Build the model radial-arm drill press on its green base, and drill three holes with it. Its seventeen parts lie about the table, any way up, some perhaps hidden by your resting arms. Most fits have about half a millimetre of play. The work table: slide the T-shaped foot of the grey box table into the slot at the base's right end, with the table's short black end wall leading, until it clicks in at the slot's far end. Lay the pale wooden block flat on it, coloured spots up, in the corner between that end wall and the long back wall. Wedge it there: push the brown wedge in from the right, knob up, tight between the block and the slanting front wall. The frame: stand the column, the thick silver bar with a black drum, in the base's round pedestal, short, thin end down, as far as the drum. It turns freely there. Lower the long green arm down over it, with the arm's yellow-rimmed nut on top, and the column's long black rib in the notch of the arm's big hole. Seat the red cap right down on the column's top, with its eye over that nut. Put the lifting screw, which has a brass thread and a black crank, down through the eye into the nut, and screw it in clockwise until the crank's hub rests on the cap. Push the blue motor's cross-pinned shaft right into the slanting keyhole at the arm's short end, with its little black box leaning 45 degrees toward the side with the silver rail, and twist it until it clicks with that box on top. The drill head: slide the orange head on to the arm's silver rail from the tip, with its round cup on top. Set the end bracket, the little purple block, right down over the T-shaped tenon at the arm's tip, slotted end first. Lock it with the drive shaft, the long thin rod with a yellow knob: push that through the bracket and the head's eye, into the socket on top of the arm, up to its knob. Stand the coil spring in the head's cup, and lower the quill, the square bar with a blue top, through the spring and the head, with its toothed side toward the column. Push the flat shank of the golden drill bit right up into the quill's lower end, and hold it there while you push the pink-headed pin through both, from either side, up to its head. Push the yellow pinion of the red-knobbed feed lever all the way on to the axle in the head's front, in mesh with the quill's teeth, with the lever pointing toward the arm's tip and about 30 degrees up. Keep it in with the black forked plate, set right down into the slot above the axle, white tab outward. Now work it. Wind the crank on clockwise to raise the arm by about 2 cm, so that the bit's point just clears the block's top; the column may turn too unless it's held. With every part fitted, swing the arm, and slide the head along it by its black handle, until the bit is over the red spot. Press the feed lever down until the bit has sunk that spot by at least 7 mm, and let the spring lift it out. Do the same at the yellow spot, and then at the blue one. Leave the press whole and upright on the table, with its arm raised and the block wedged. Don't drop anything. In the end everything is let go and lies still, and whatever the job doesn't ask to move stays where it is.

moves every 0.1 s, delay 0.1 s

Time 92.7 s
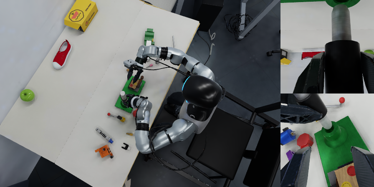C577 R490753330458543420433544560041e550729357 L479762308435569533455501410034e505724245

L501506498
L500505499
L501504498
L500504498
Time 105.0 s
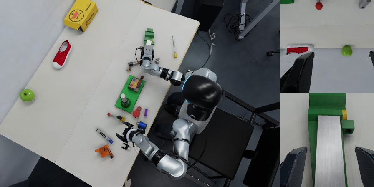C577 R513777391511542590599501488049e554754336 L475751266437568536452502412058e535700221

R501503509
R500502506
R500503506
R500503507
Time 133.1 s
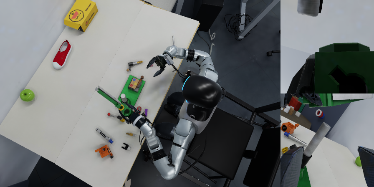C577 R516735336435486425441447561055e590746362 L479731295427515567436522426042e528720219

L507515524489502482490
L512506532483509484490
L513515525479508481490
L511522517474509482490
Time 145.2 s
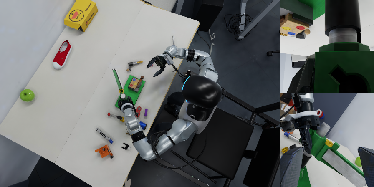C577 R516735336435486425441447561055e590746362 L480762308476569569406500467042e508722237

L501512500
L501511499
L502509500
L503508499
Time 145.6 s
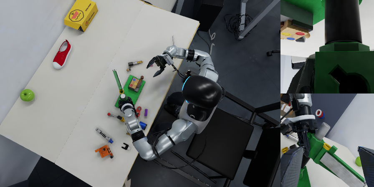C577 R516735336435486425441447561055e590746362 L480765308476568569406501466042e508723237

L503508499
L503509498
L504510497498501498490e499496501
L505512497497500497490e499495501
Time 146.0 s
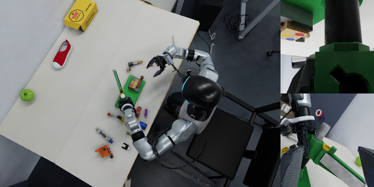C577 R516735336435486425441447561055e590746362 L480765309476568570406501467042e508722237

L506514496496500496490
L505515495496499496490
L500500500500500500490
hold
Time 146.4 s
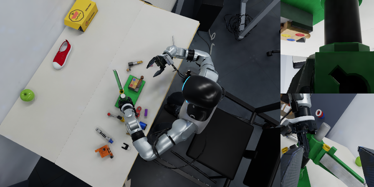C577 R516735336435486425441447561055e590746362 L480765309476568570405500467042e508721237

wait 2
L502501501500506499490
L504501502500512499490
L505501502500517499490
L505501502500518500490
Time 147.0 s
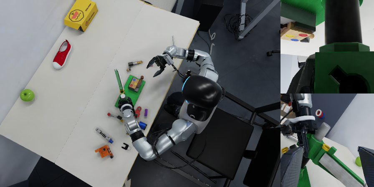C577 R516735336435486425441447561055e590746362 L480765308484568572403502477042e508721238

L505501502500518500490
L504501501500518500490
L504501501500518499490
L505503500500518499490
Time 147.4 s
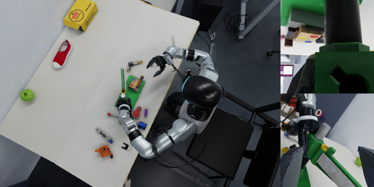C577 R516735336435486425441447561055e590746362 L481764308499568574400501498042e507719240

L504504500500511499490
L503504500500505499490
L503503500
L502501501
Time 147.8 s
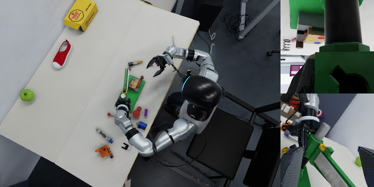C577 R516735336435486425441447561055e590746362 L481765308505568574400500507042e505716242

L502501501
L502501501
L502501501
L502501501
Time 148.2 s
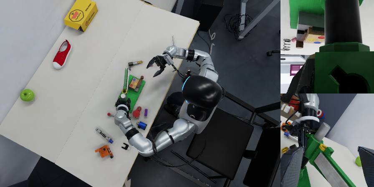C577 R516735336435486425441447561055e590746362 L481765308506567574400500507042e505717242

L502501501500501499525
L502501501500501499525
L501501501500501500522
L498502498499499501505
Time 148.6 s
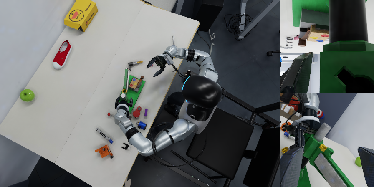C577 R516735336435486425441447561055e590746362 L482765309508566574400502509065e505717243

L498502498
L499502498
L499502498
L499501498
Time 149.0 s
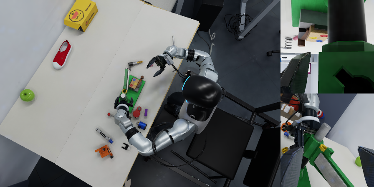C577 R516735336435486425441447561055e590746362 L482765309507567574400501508066e505717242

L499501498
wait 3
R499501495502500496480 L500491490
R497503491504500492480 L499482480
R495506486506501488488 L498469485503496497500
